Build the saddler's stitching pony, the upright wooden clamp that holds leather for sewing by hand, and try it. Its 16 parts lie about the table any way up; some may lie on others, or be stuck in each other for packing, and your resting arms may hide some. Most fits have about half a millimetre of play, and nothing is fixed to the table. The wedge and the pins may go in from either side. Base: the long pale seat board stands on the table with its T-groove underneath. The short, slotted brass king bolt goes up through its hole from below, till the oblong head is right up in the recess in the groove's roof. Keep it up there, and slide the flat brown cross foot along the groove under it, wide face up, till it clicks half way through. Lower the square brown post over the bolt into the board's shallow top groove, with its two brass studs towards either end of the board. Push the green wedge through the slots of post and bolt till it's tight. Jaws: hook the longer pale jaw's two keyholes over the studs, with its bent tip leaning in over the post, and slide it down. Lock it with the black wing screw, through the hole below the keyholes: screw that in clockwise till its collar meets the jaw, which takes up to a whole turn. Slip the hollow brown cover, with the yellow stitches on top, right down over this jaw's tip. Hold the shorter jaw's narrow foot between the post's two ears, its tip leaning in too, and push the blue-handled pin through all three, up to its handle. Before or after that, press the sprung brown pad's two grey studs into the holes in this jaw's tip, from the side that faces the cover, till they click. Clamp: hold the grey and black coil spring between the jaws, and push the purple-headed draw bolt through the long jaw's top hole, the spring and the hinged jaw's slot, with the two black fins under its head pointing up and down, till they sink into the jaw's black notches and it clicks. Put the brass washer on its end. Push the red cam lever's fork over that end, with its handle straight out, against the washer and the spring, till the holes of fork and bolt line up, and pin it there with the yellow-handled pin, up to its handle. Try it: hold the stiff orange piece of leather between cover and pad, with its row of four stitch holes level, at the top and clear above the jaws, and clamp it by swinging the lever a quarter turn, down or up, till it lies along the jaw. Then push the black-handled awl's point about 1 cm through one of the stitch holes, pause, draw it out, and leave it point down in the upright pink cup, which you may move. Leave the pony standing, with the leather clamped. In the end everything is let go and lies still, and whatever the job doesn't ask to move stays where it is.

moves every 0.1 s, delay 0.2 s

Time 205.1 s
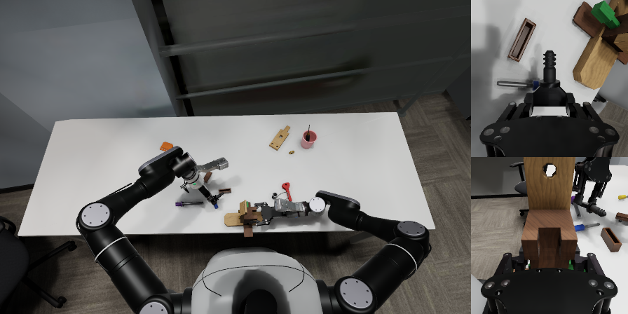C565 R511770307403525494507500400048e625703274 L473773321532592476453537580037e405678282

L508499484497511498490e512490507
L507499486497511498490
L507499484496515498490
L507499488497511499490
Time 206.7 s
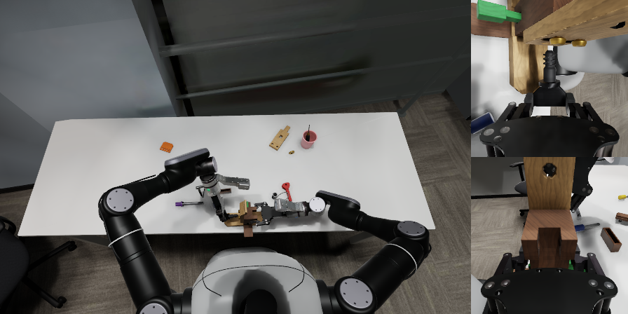C565 R511770307403525494507500400048e625703274 L484771306524584452493551586037e418674291

hold
L501500499500502501490
L501500498499504502490
L501500499499503502490
L501501501
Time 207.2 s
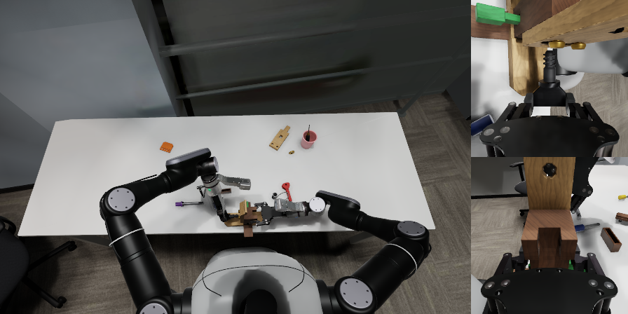C565 R511770307403525494507500400048e625703274 L485771305522584451495551586037e419674291

L501501500
L502500500
hold
hold
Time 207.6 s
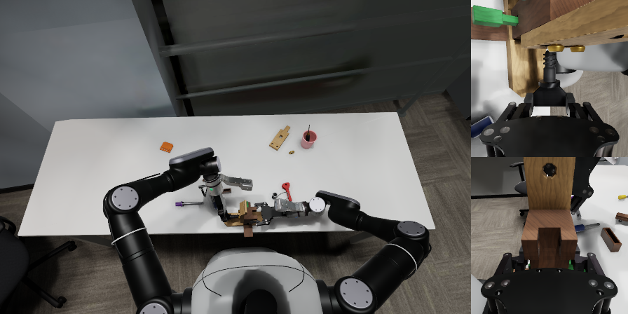C565 R511770307403525494507500400048e625703274 L485772305521584451495551586037e421674292

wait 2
L502500499
L503500500
L505500500
L506500500
L507500500
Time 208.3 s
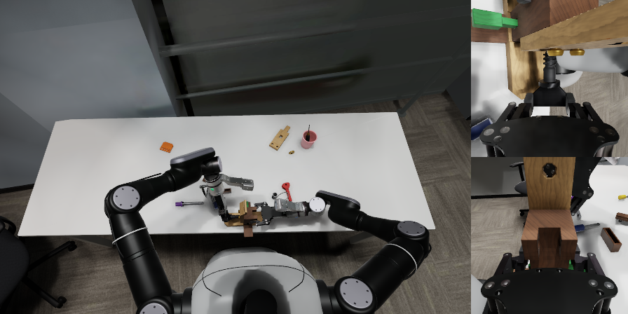C565 R511770307403525494507500400048e625703274 L486772305520585450494551586037e422674292

L506499500
L500500500500500500490
hold
L499500500
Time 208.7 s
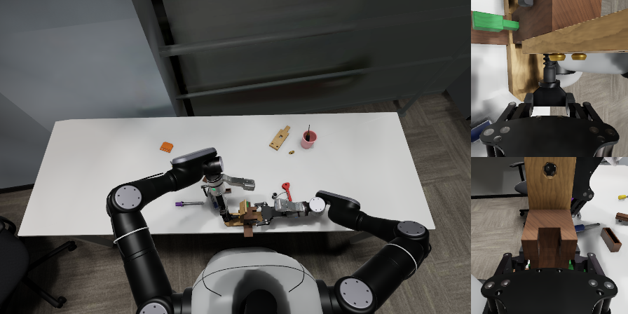C565 R511770307403525494507500400048e625703274 L487772305520585450494552585037e423675293

hold
hold
hold
hold
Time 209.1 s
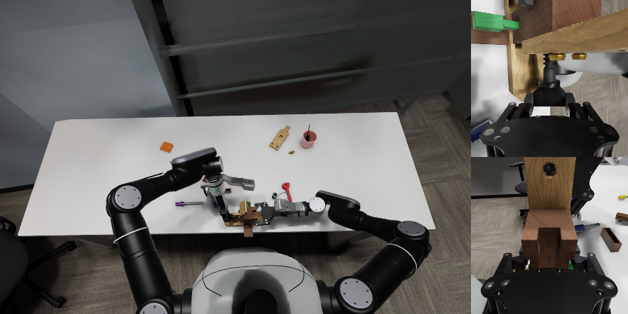C565 R511770307403525494507500400048e625703274 L487772306520585450494551586037e422674293

L499499500
L498498500501500499490
L498498499
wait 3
L502500501
